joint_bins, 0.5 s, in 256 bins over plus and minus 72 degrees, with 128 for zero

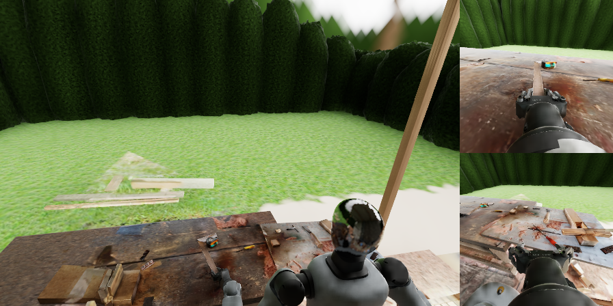R joints -122 72 70 135 21 -32 -37, 295 -331 127, 77 24 -59, 28 -96 -3, 102. L joints 91 -49 -30 -99 -50 7 -25, 505 475 9, 86 27 -43, 30 -95 -1, 37. Camera -537 530 1299, 91 -14 -39, -15 -99 0

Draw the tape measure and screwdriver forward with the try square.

128 128 128 128 128 128 128 255 134 128 125 125 129 127 130 0
